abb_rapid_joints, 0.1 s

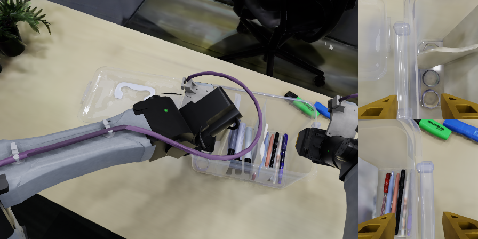R joints -15 99 77 -37 -16 -16, 426 -296 143, 53 14 -83, 12 -99 -9, 40. L joints -43 108 90 -47 -23 -45, 371 -33 152, 56 1 -83, 11 -99 6, 36. Camera 86 -93 727, 45 15 -88, 33 -95 0
T_ROB_R: MoveAbsJ [-14.5,99.5,76.8,-37.2,-15.8,-16.1], vmax, fine, tool0;
T_ROB_R: g_MoveTo 40.0;
T_ROB_L: MoveAbsJ [-43.3,108.3,90.2,-46.6,-23.1,-45.3], vmax, fine, tool0;
T_ROB_L: g_MoveTo 35.7;

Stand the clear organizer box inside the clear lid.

T_ROB_R: MoveAbsJ [-13.6,99.5,76.4,-36.3,-14.3,-14.5], vmax, fine, tool0;
T_ROB_R: g_MoveTo 32.8;
T_ROB_L: MoveAbsJ [-42.5,108.5,88.4,-43.9,-22.2,-44.9], vmax, fine, tool0;
T_ROB_L: g_MoveTo 28.9;
